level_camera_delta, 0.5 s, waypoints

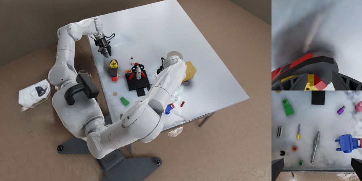R 127 865 498, -17 98 14, 95 12 30, 89. L -223 1113 983, 31 88 -35, 48 18 86, 41. Camera 1199, 0 86 51, 100 0 0

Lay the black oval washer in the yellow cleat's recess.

R500500500500500500500 L464519570517441534499
